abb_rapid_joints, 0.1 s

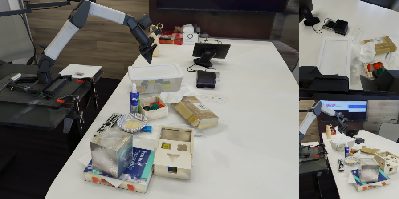R joints 33 134 113 -34 10 13, 480 286 233, 56 16 -81, 29 -96 1, 74. Camera 704 -1005 726, -14 85 -50, 99 16 0
MoveAbsJ [32.8,134.4,113.3,-34.1,9.7,12.8], vmax, fine, tool0;
g_MoveTo 74.0;

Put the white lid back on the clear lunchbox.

MoveAbsJ [32.8,134.1,113.4,-34.1,9.7,12.7], vmax, fine, tool0;
g_MoveTo 73.5;
